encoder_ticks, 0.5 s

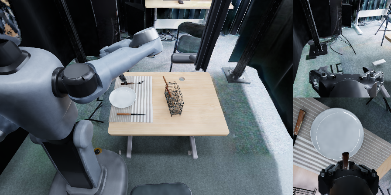R joints -153 -53 90 94 -8 -30 -62, 477 -231 112, 16 -26 -95, 83 55 -1, 18. L joints 89 -80 -33 -115 -4 31 7, 415 228 87, 79 -9 -61, -14 -99 -3, 103. Camera -376 -466 1019, 63 6 -77, 10 -99 0
313,1439,3066,3118,1960,1701,1343,18,3060,1135,1677,744,2001,2404,2124,103

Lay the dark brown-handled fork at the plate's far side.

252,1212,3004,2898,1953,1634,1325,0,3060,1135,1677,744,2001,2404,2124,103
